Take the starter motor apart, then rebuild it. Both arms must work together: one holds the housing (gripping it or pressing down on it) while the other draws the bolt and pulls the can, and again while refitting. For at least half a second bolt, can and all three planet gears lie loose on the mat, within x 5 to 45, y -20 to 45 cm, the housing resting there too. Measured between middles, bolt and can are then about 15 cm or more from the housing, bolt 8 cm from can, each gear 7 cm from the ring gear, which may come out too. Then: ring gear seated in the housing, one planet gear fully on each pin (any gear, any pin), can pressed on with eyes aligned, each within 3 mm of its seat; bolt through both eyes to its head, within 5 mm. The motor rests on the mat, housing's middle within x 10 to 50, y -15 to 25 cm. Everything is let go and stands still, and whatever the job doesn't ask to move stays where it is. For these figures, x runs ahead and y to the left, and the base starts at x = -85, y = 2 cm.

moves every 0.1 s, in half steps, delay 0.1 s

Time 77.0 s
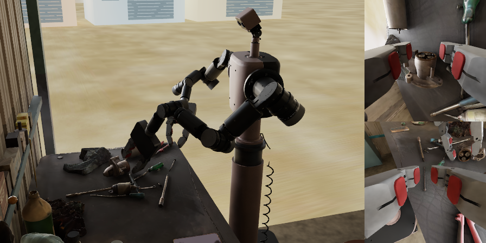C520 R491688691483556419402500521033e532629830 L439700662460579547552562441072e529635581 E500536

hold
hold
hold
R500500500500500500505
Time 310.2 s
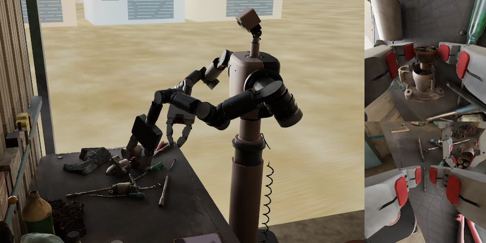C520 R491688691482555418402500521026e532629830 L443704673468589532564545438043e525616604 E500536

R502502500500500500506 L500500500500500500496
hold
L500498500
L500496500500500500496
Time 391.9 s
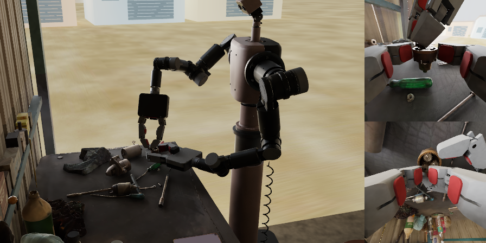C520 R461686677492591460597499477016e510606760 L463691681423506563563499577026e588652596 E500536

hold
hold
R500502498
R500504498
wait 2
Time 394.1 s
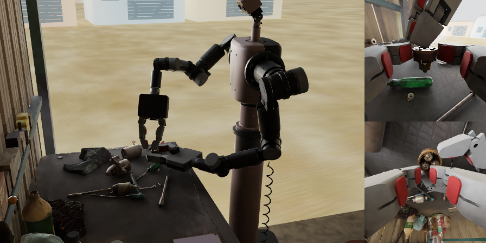C520 R461686676491591460597499477030e510606760 L463691681423506563564499577026e588652596 E500536

R498476500500500500506
R498470498500500500505
R500476498
R500484500
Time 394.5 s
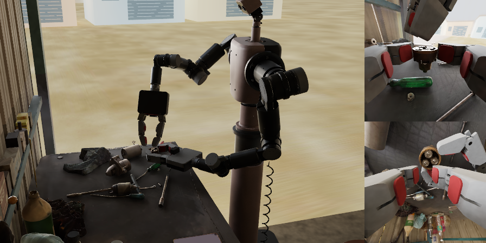C520 R460681677491591461597500477037e509604760 L463691681423506563564499577026e588652596 E500536

R500492500500500500505
R498498500500500500506
hold
R500500500500500500505
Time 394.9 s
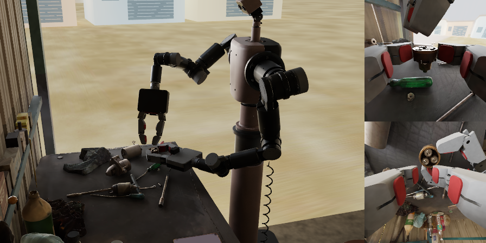C520 R460680676491591461597500477040e509603759 L463691681423506563564499577026e588652596 E500536

hold
hold
hold
hold
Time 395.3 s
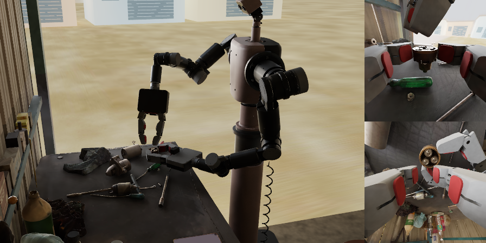C520 R460680677491591461597500477042e509603759 L463691681423506563564499577026e588652596 E500536

hold
hold
hold
R500498500500500500505
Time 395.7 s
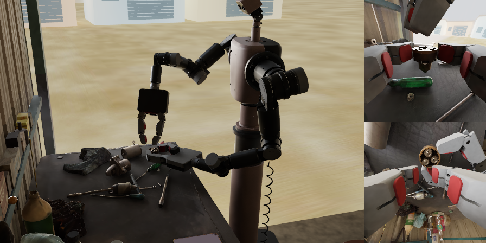C520 R460680677491591461597500477038e509603759 L463691681423506563564499577026e588652596 E500536

R500498500500500500505
hold
hold
hold
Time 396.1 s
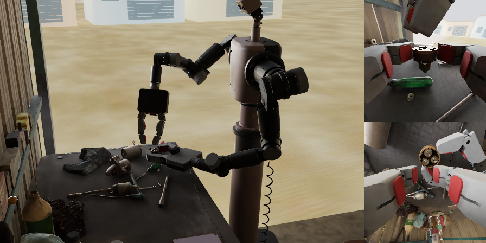C520 R460680677491591461597500477043e509603759 L463691681423506563564499577026e588652596 E500536

hold
hold
hold
hold
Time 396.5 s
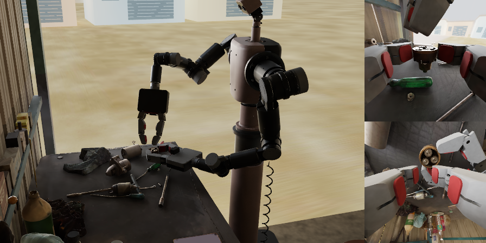C520 R460680676491591461597500477038e509603759 L463691681423506563564499577026e588652596 E500536

R500500500500500500505
R500500500500500500505
R500500500500500500505
hold
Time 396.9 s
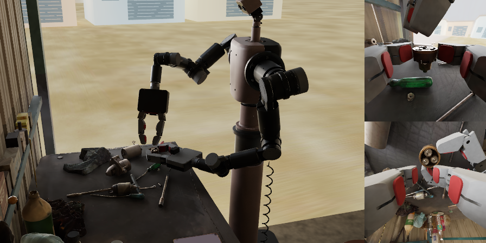C520 R460680676491591461597500477043e509603759 L463691681423506563564499577026e588652595 E500536

hold
Re500502500 Le504506496
Re498504498 Le507514493
Re496506500 Le511520489
Re498508500 L504502502e507522487
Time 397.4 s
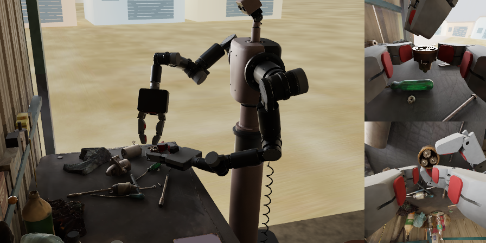C520 R460680676491591461597500477038e509604759 L463690681423505563563499577026e589653595 E500536

Re498506498 Le509522485
R500498500500500500505e498506498 Le507522485
R502496500e496504498 L500494500e508522481
Re498504498 L502496502e504522478
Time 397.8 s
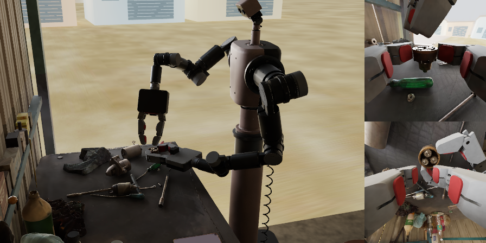C520 R460680676491591461597500477042e508605759 L463691681423506563563499577026e589656593 E500536

R500494500e496500498 L500494502e505518482
R500496500e498500498 L502494502e503512488
R502494500e498498498 L500492500e503510486
R500494502e498498498 L500492500e503512486
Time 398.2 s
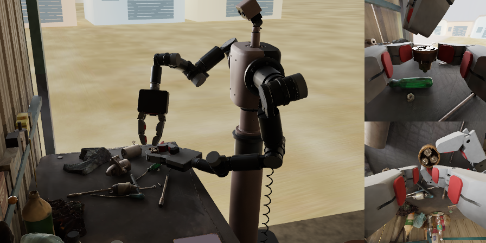C520 R460680676491591460597500477038e508606759 L463691681423506563563499577026e590659590 E500536

R500496500e498500498 L500496500e503514488
R500498500500500500505e498500498 Le501510490
R500498500500500500505e498500498 Le501508490
Re498500498 Le501510490
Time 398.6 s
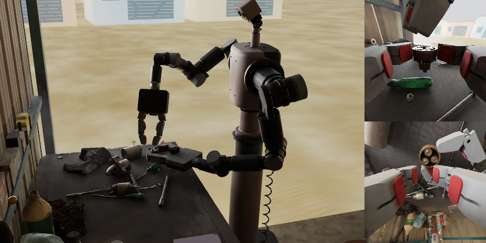C520 R460680676491591460597500478042e508606759 L463691681423506563563499577026e590660589 E500536

Re498500498 Le503512490
Re498502498 Le501510490
Re498500498 Le501510490
Re498500498 Le501512490
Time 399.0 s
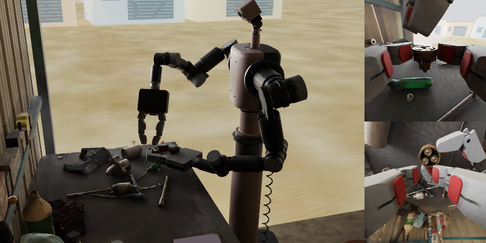C520 R460680676491591460597500478038e508607759 L463691681423506563563499577026e590661588 E500536

Re500500498 Le499508490
R500498500500500500506e500500498 Le499508490
R500496500500500500505e498500498 Le499510490
Re498500500 Le501512488
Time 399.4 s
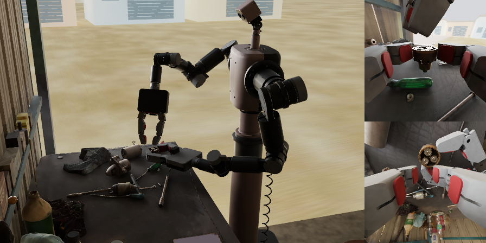C520 R460680676491591460597500478042e508607759 L463690681423506563563499577026e589662586 E500536

Re500502500 Le499508490
Re500500498 Le499508490
Re500500500 Le501506492
Re498500500 Le501506494
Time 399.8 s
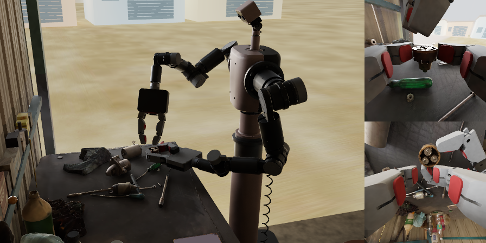C520 R460680676491591460597500478043e508607758 L463691681423506563563499577026e589663585 E500536

Re498500500 Le501506494
Re500500500 Le502506496
Re500502500 Le502506496
R500502500500500500505
